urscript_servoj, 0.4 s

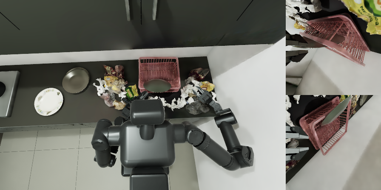R joints 67 -50 -41 -118 -24 -17 26, 334 -393 210, 80 49 -34, 59 -66 46, 22. L joints 33 9 -18 -125 113 17 16, 331 -10 154, 75 -65 -12, 37 26 89, 12. Camera -28 18 1238, 30 -1 -95, -3 -100 0
servoj([1.1693, -0.8657, -0.7226, -2.0676, -0.4263, -0.2884, 0.4477]) # right
rq_move(202) # right
servoj([0.5805, 0.1529, -0.3193, -2.1837, 1.9730, 0.2915, 0.2750]) # left
rq_move(227) # left

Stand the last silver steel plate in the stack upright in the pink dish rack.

rq_move(203) # right
servoj([0.5413, 0.1360, -0.3344, -2.1566, 1.9688, 0.2854, 0.2884]) # left
rq_move(226) # left
